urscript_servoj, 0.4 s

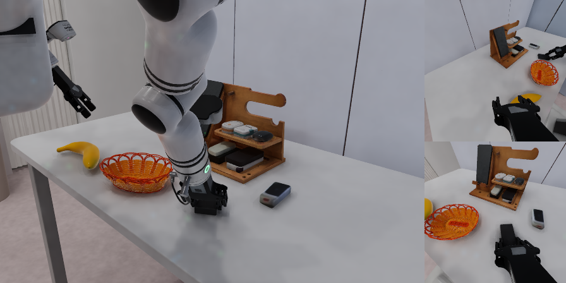R joints 5 78 -155 -101 -16 23 68, 276 -206 19, 53 30 -80, 50 -87 0, 45. L joints 8 -70 113 112 113 41 -157, 293 252 119, 44 -37 -82, -65 -76 0, 61. Camera -152 -612 371, 69 63 -35, 67 -74 0
servoj([0.0807, 1.3572, -2.7080, -1.7631, -0.2776, 0.4089, 1.1873]) # right
rq_move(71) # right
servoj([0.1480, -1.2199, 1.9752, 1.9496, 1.9638, 0.7182, -2.7375]) # left
rq_move(5) # left

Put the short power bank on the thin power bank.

servoj([0.0833, 1.3563, -2.7104, -1.7631, -0.2734, 0.4047, 1.1878]) # right
rq_move(125) # right
rq_move(0) # left
